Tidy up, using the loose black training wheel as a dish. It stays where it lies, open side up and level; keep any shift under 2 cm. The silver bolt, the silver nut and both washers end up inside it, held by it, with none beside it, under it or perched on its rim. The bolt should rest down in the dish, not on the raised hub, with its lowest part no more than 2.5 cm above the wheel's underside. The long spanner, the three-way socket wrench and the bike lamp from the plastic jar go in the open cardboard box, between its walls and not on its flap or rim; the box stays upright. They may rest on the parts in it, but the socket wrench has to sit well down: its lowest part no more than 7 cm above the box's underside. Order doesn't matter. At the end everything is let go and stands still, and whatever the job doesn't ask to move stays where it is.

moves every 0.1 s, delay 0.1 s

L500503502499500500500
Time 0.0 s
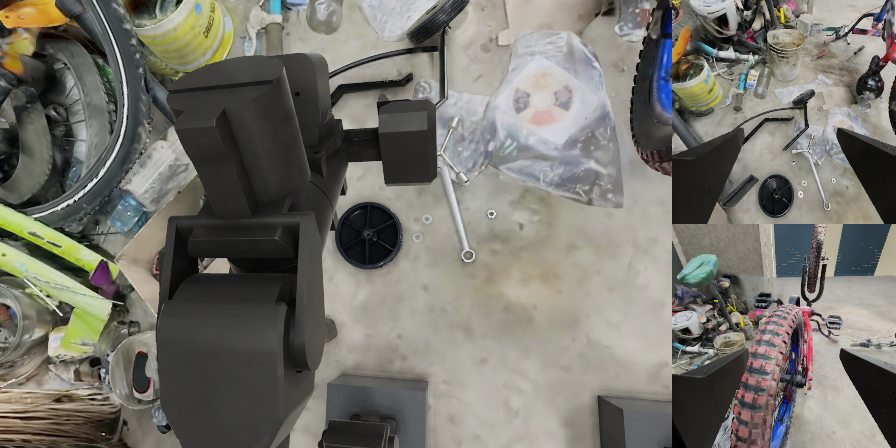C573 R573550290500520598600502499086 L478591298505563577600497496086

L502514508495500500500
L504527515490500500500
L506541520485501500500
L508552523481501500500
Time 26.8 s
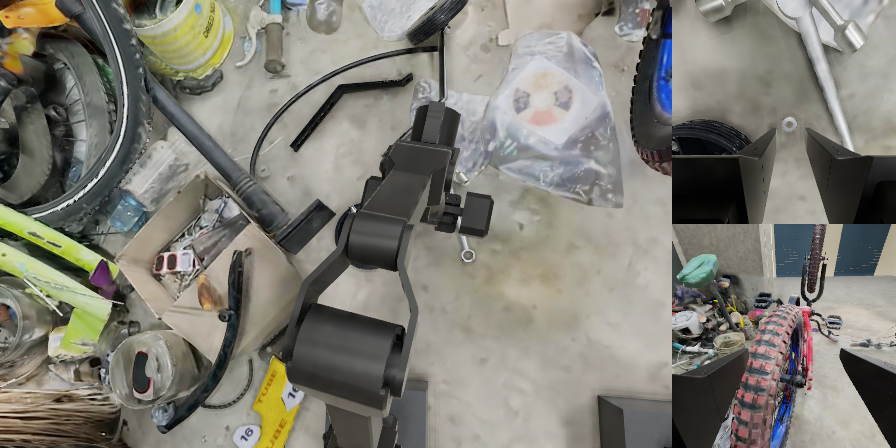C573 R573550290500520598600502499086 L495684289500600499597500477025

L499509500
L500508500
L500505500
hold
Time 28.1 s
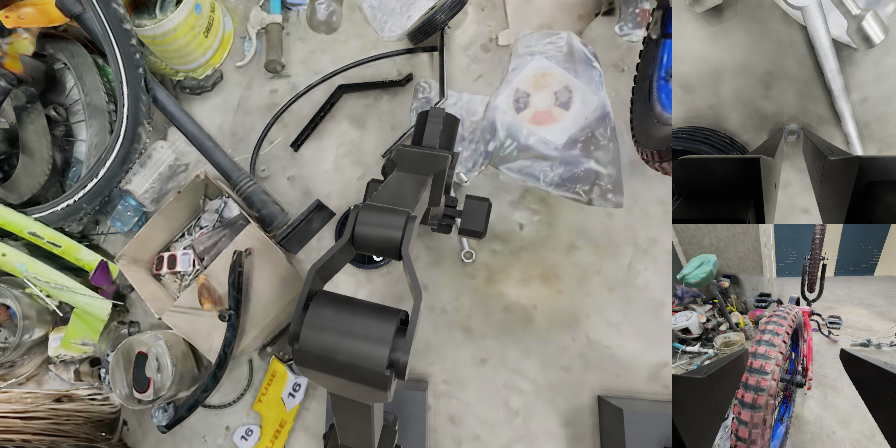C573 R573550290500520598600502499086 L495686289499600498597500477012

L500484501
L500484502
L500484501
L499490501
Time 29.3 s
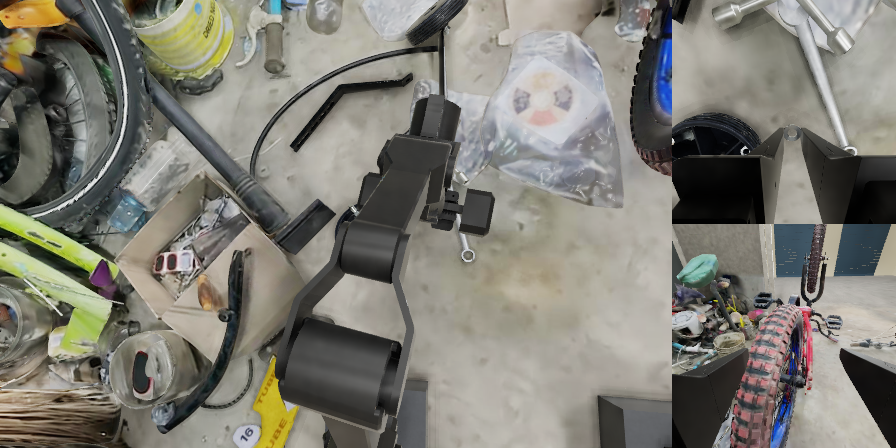C573 R573550290500520598600502499086 L495679289499600498597500477012

L463498504500505500490
L454498502500507501490
L457498500500507501490
L471498499500505500490
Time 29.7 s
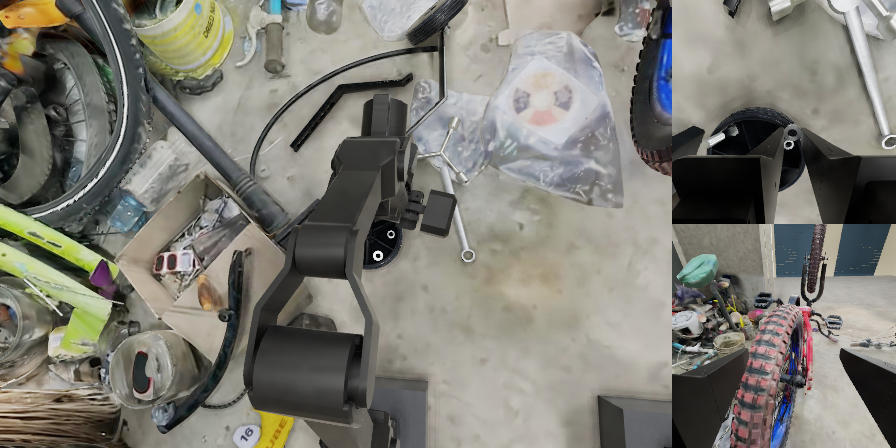C573 R573550290500520598600502499086 L479678290499600498595500469012

L488499500
L498499500
hold
hold
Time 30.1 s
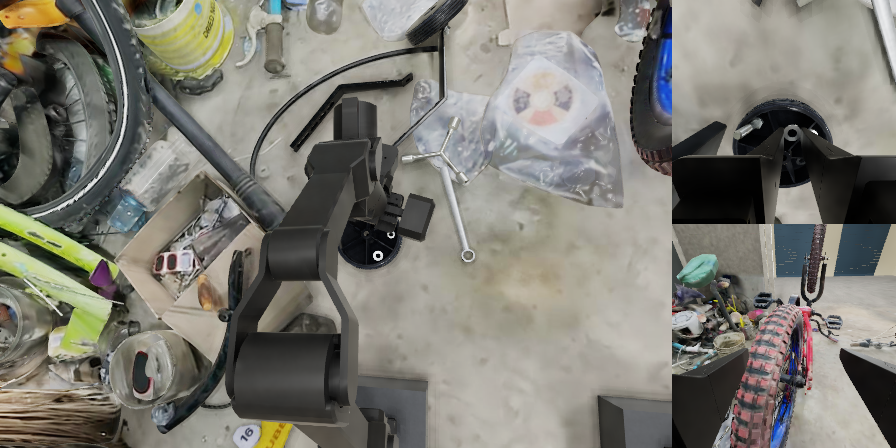C573 R573550290500520598600502499086 L476677290499600498595500467012

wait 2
L500502501
L500505501
L500505500
L500505499
L499505500
L499504500
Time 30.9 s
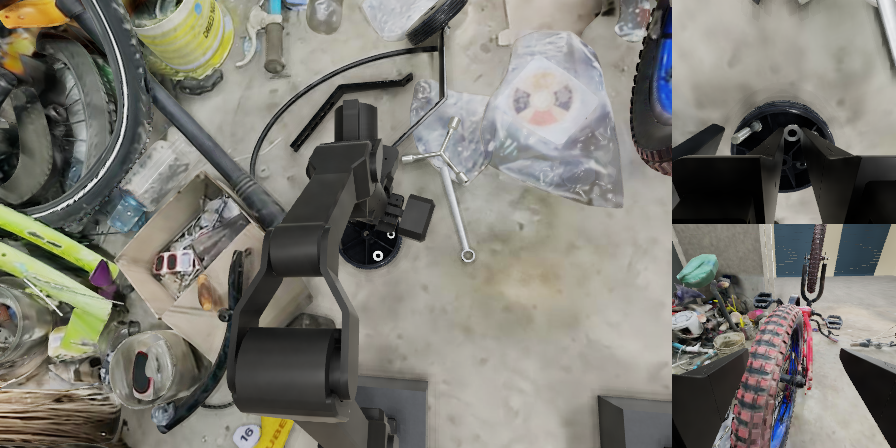C573 R573550290500520598600502499086 L475679290499600498595500468012

L500502500500500500514
L500500500500500500514
L500500500500500500513
hold
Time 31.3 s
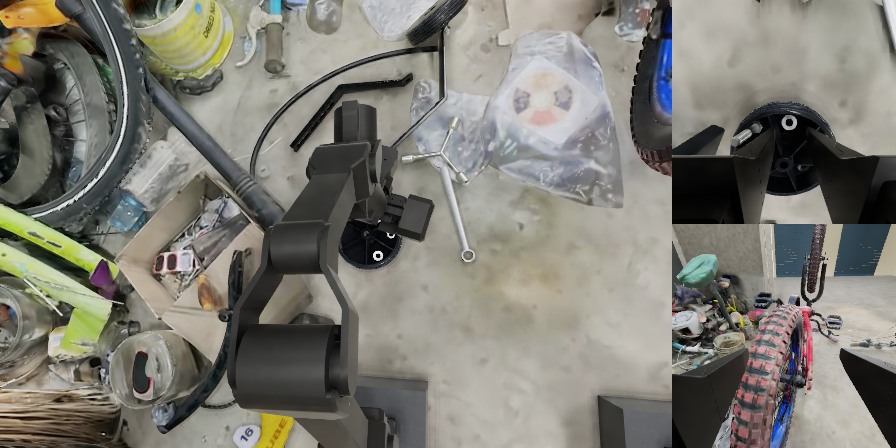C573 R573550290500520598600502499086 L475680290499600498595500468026

hold
hold
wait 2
L500494500
L500488500
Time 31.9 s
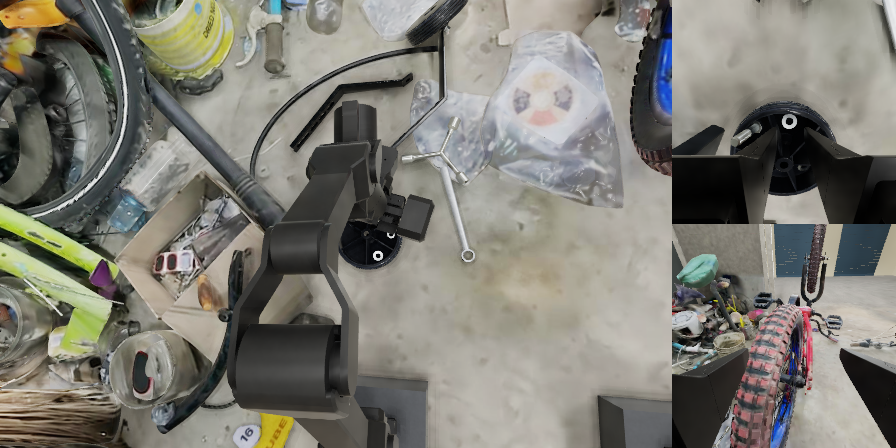C573 R573550290500520598600502499086 L475679290499600498595500468025

L500490501
L500497500
L500500500
L500500500
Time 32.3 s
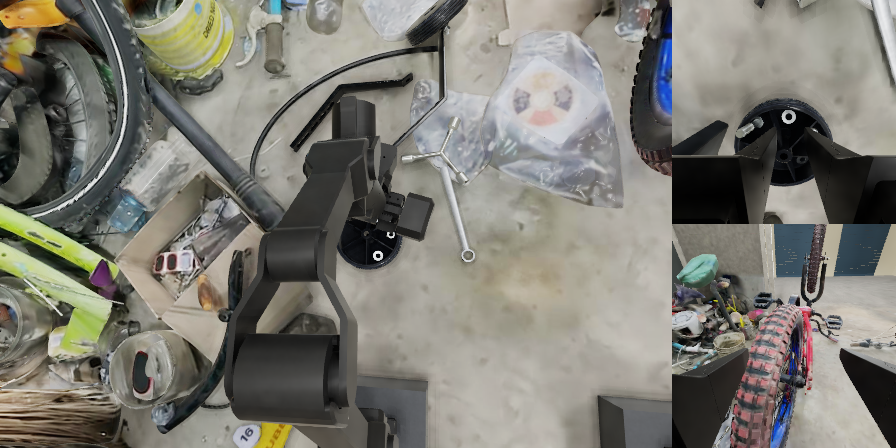C573 R573550290500520598600502499086 L475677290499600498595500468025

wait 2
L502499503
L506499511
L512497521500501500500
L518496530500502500500
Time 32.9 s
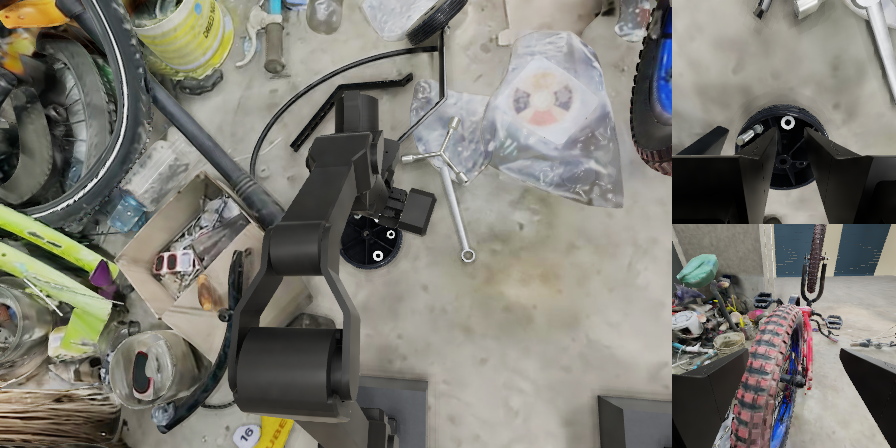C573 R573550290500520598600502499086 L478676295499600498594500467025

L523496535501503500500
L528496538501503500500
L532498537500503500500
L534498534500503500500
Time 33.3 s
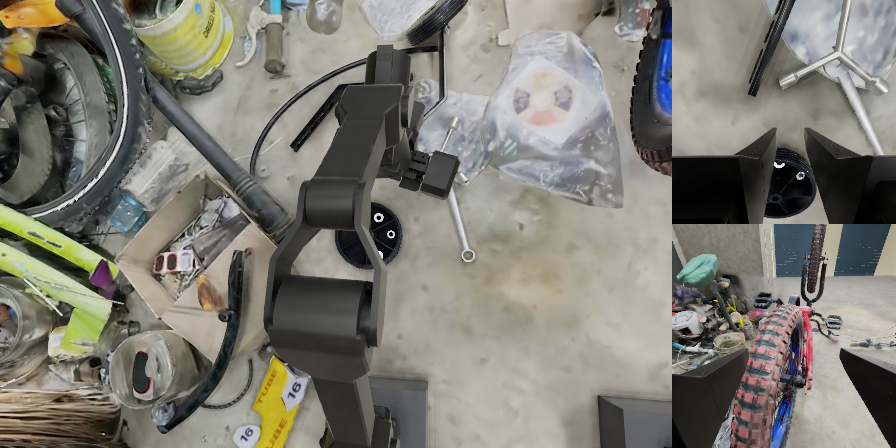C573 R573550290500520598600502499086 L489675309499600499593500463025

L534499530500503500500
L532500525500503500500
L529501519
L522502513500502500500
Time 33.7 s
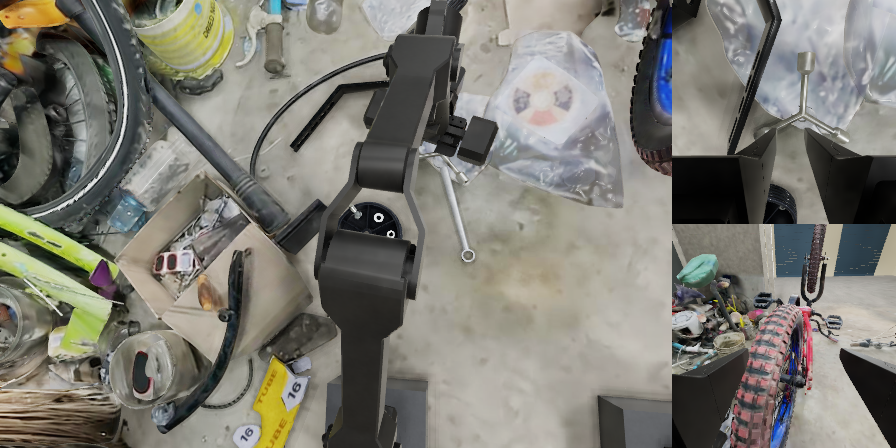C573 R573550290500520598600502499086 L502676319499600499591500459025

L513501508
L505500504
L501500501
hold
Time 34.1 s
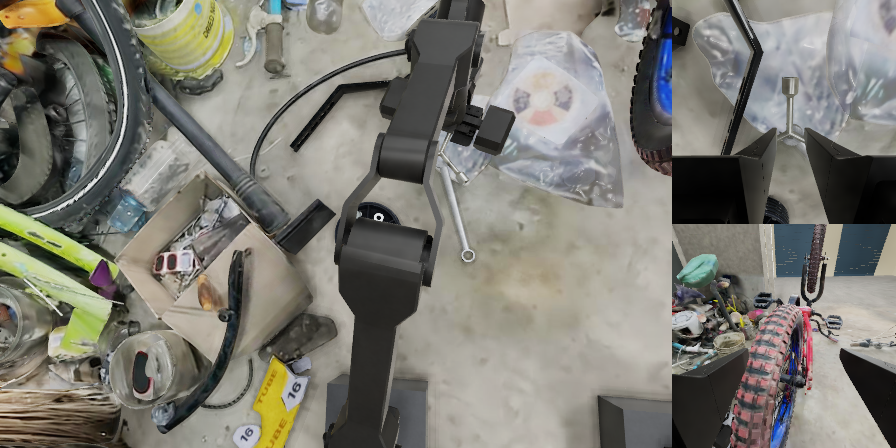C573 R573550290500520598600502499086 L505676321499600499591500458025

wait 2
L500507500
L500513500
L501515500
L501515500
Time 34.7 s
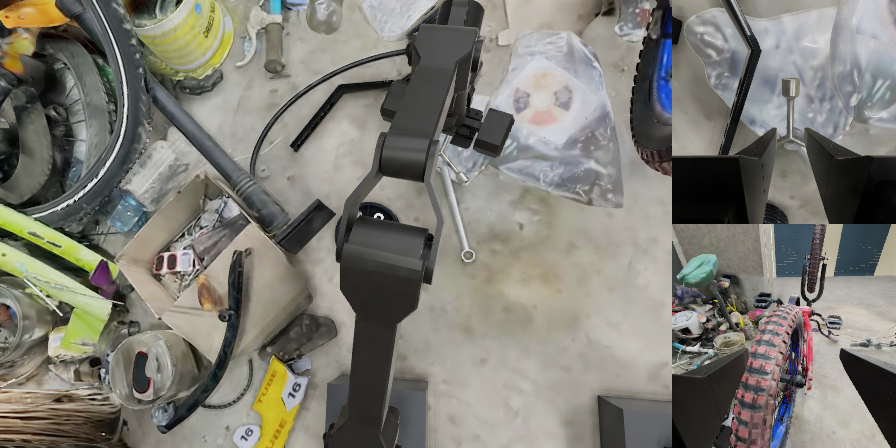C573 R573550290500520598600502499086 L505680321499600499591500458025

L501515501500499500500
L500511500
L500508500
L500507500
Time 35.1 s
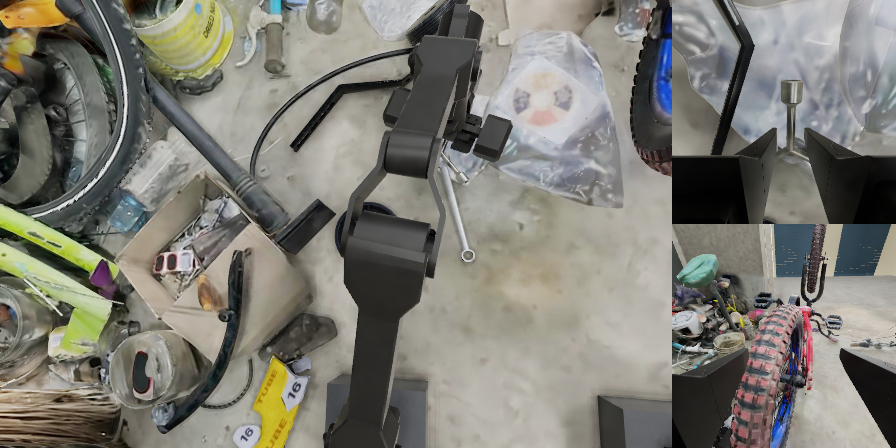C573 R573550290500520598600502499086 L505684322499600499591500459025

L500505500
L499502499
L500500500500500500475
L500500499500500500475
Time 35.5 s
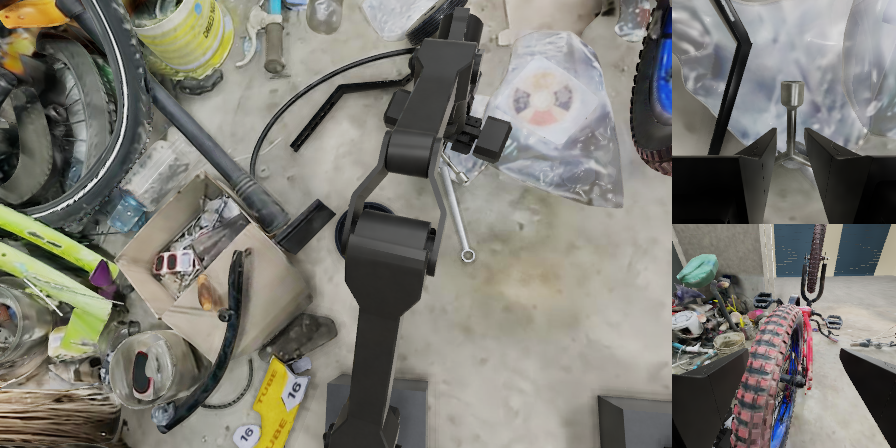C573 R573550290500520598600502499086 L505686322499600499591500459012

L500500500500500500488
L499501499500500500493
L500500500500500500493
L500500500500499500493
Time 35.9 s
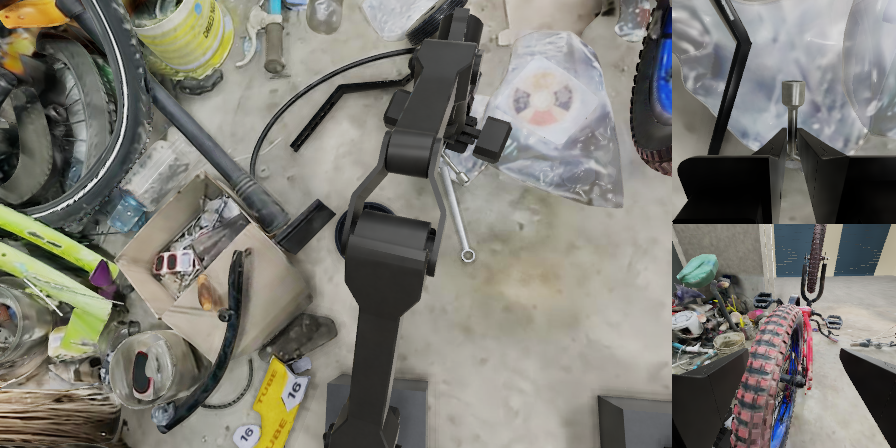C573 R573550290500520598600502499086 L505686322499600499591500459007

L500493501
L500488499
L500484500
L500483501
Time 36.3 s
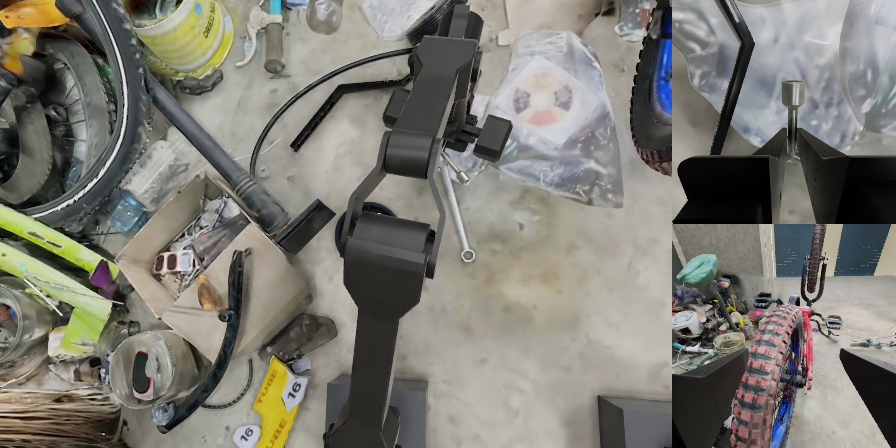C573 R573550290500520598600502499086 L505682321499600499591500459007

L500484500
L500484500
L500485500
L500486500
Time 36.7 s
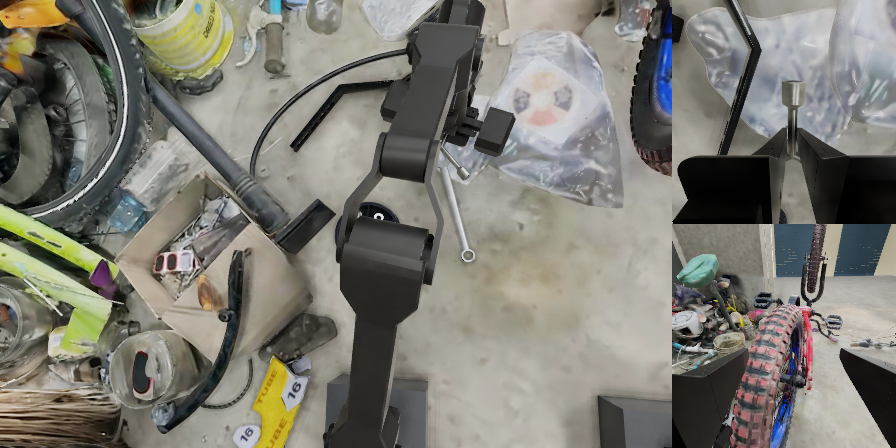C573 R573550290500520598600502499086 L505676321499600499591500459007

L500492500
L500497500
hold
hold
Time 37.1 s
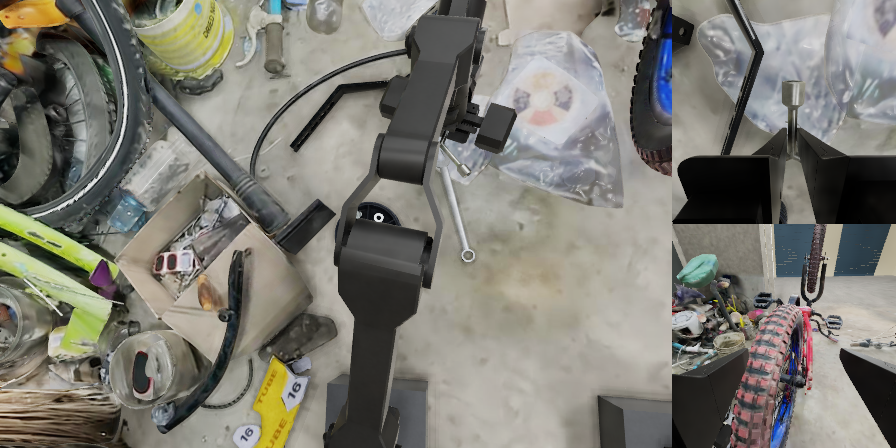C573 R573550290500520598600502499086 L505674321499600499591500459007

L494498502500499500493
L478493505500494500493
L456487508500488500493
L434482508500482500493
L417478505500477500493
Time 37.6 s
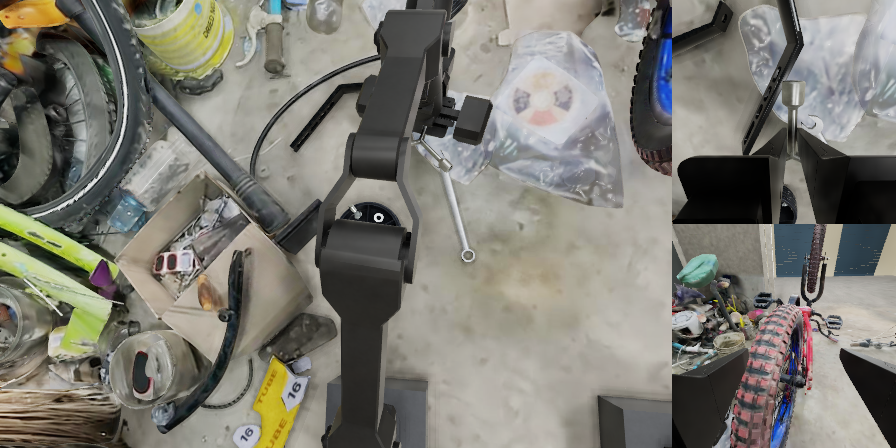C573 R573550290500520598600502499086 L489670324500600498596500473007

L404474498501474500493
L395471487500471500493
L391469475500469500493
L392469463500468500493
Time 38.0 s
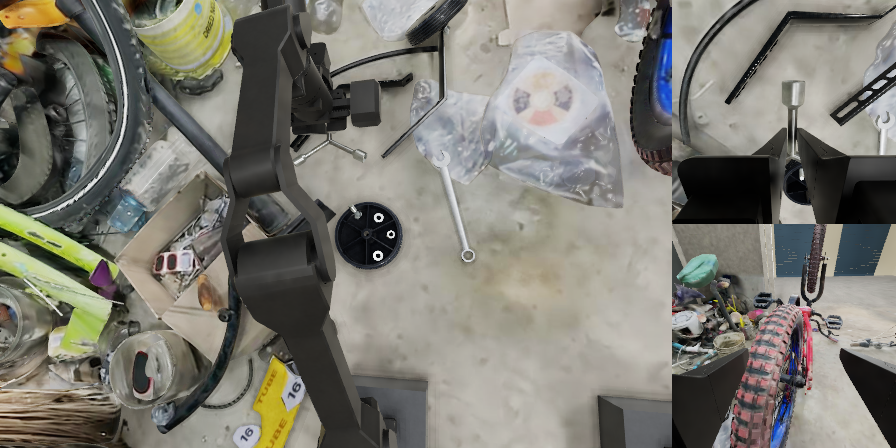C573 R573550290500520598600502499086 L448659319500600498599500513007

L399470452500469500493
L409471446500470500493
L421473442500472500493
L436476443501475500493
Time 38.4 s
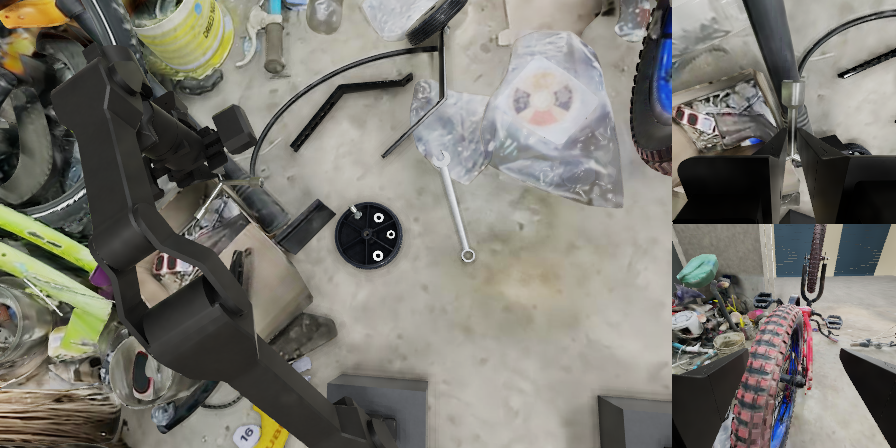C573 R573550290500520598600502499086 L410647297501600498585500552007

L451481450501480500493
L467485461500485500493
L482491476500491500493
L493496491500496500493
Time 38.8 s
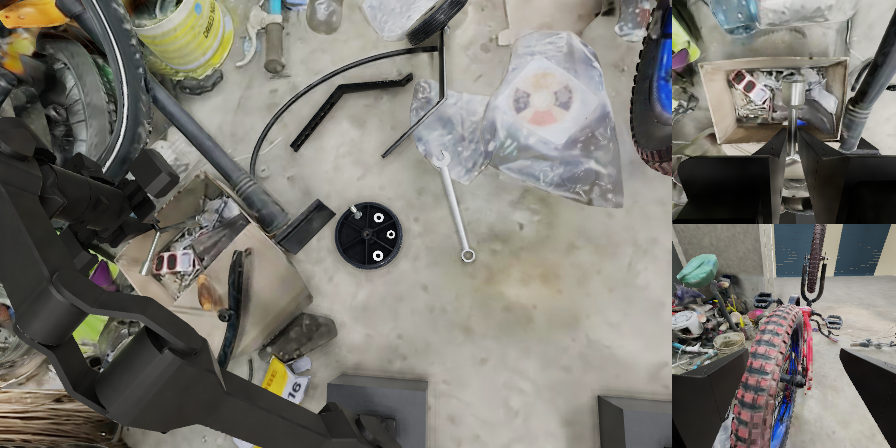C573 R573550290500520598600502499086 L394641281501600499571500570007

hold
hold
hold
hold
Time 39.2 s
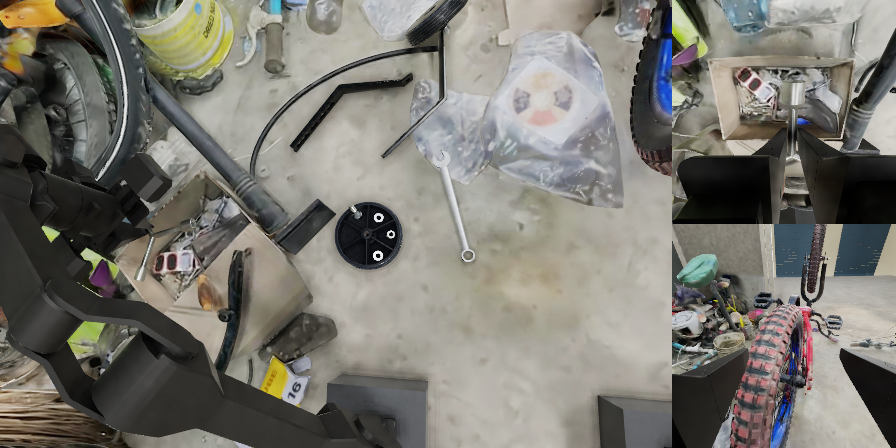C573 R573550290500520598600502499086 L394641280501600499571500571007

hold
L498508501
L495528505
L493554506
L493571505
L497573501
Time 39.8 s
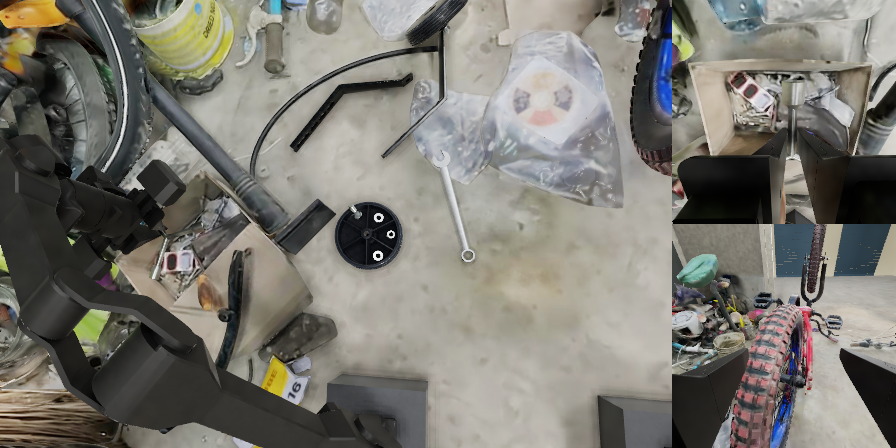C573 R573550290500520598600502499086 L392659282501600499571500571007

L501563498
L502541497
L501517498
L500503500
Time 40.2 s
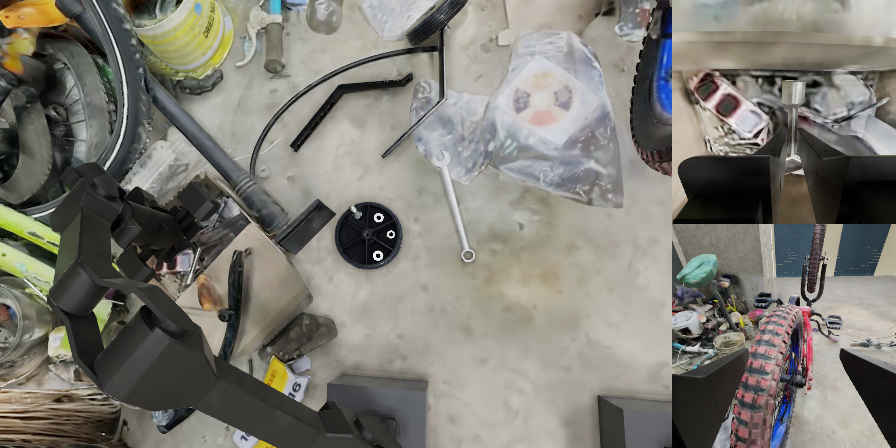C573 R573550290500520598600502499086 L392676281501600499570500571007

hold
hold
hold
L501500500500500500522
L500500500500500500522
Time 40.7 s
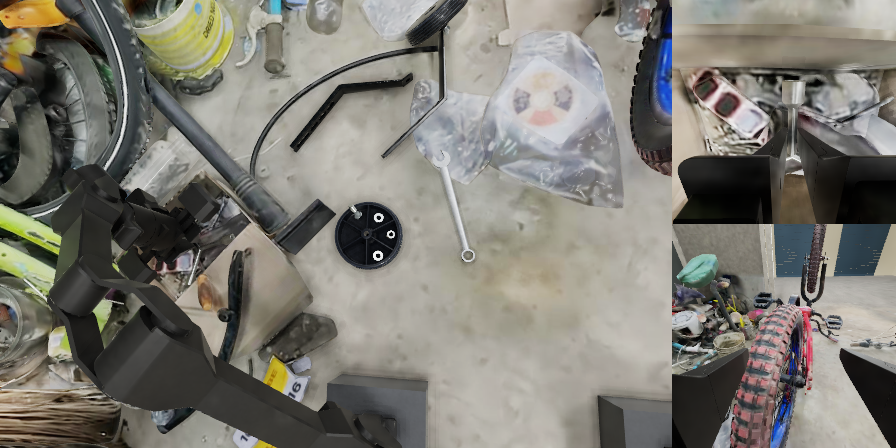C573 R573550290500520598600502499086 L392677281501600499570500571008

L501500500500500500519
hold
hold
hold
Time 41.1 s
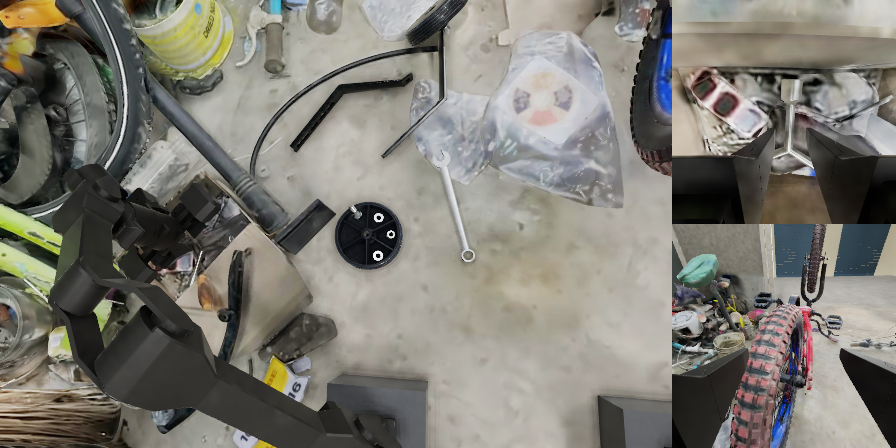C573 R573550290500520598600502499086 L393677281501600499570500571028

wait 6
L499496500
L498483502
L495465504
L496450504
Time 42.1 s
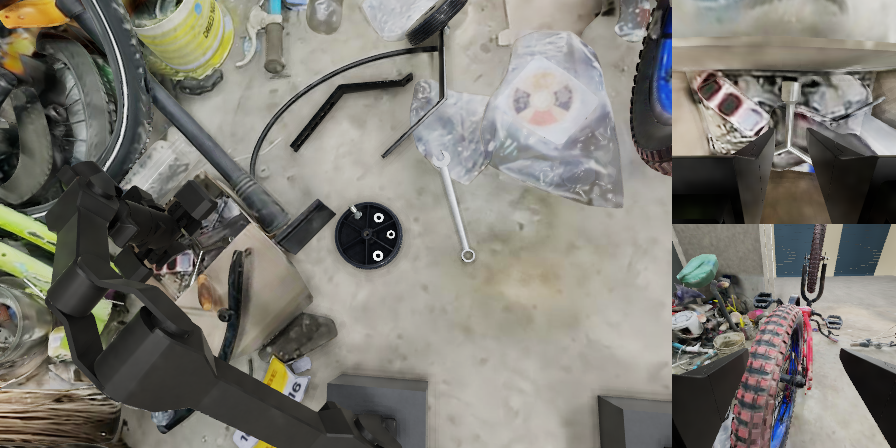C573 R573550290500520598600502499086 L392670282501600499570500571028

L499443501
L502442498
L504446496
L506456495
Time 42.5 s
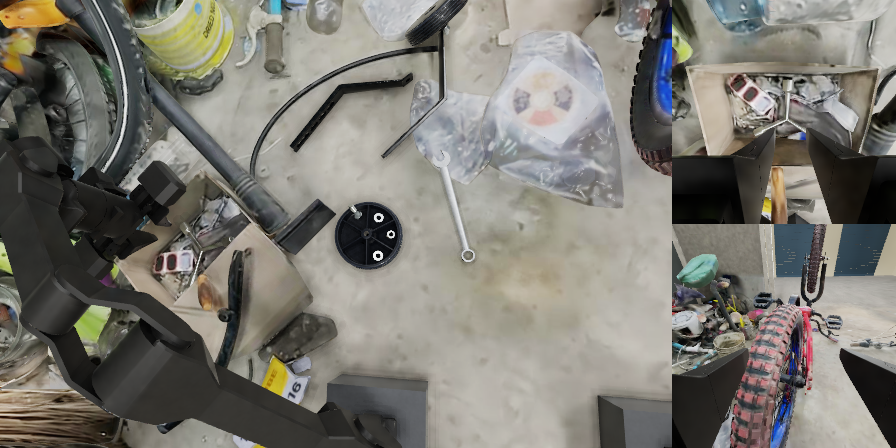C573 R573550290500520598600502499086 L392648282501600499570500571028

L504472496
L501489498
hold
hold
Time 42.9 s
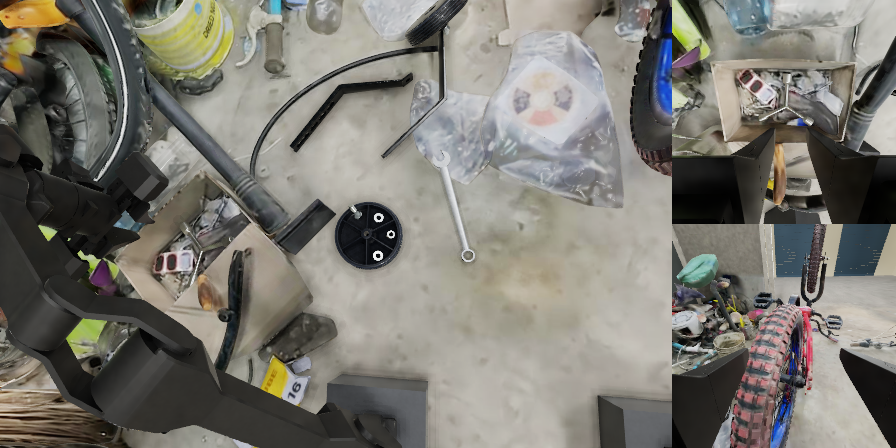C573 R573550290500520598600502499086 L393641281501600499570500571028

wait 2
L503501504
L513505513500502500500
L527511525500505500500
L542517535500507500500
L556521541500509500500
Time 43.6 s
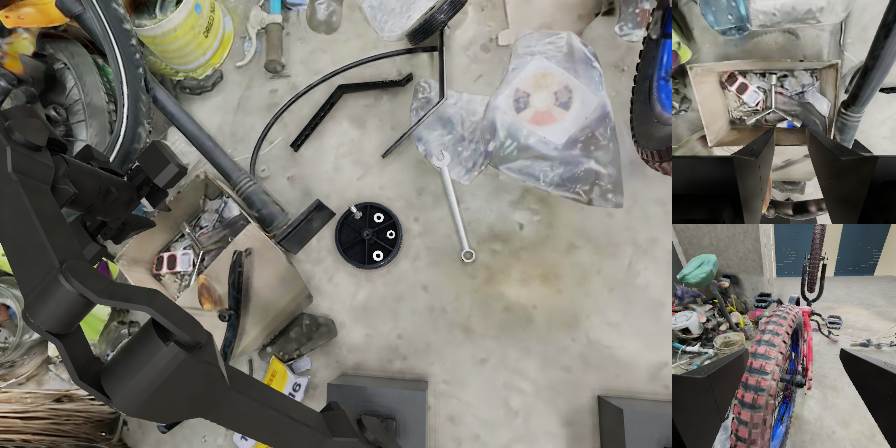C573 R573550290500520598600502499086 L402645289501600499575500567028

L569525544500510499500
L582528541500512499500
L592530534501512500500
L599532524500513500500
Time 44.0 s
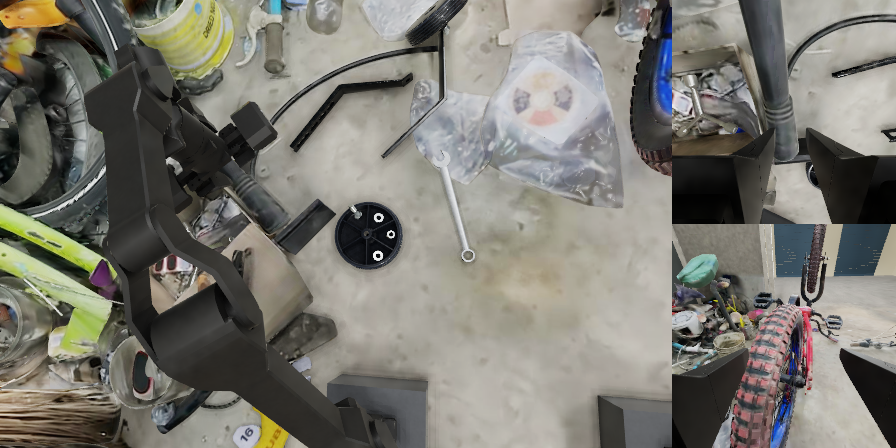C573 R573550290500520598600502499086 L434656306501600499584500554028

L603532514500513499500
L602531501500513499500
L596530490500513499500
L588526481500512500500
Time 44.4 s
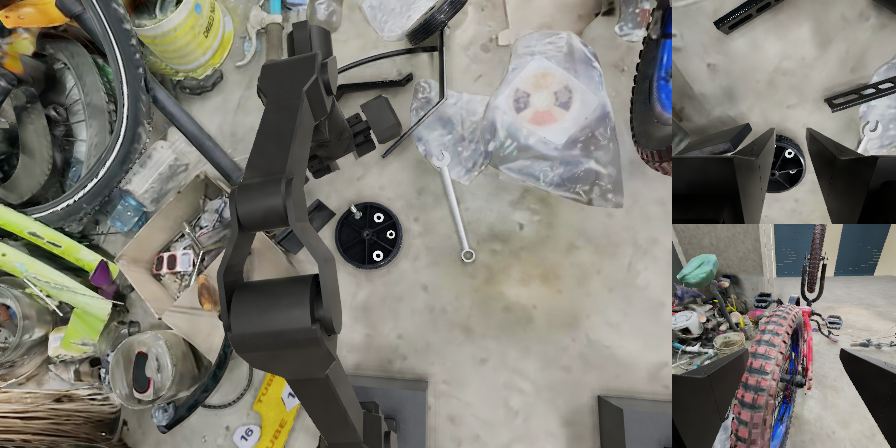C573 R573550290500520598600502499086 L474668307501600499593500537028

L576524474500510500500
L564521472500509500500
L550517474500508500500
L535511478500506499500
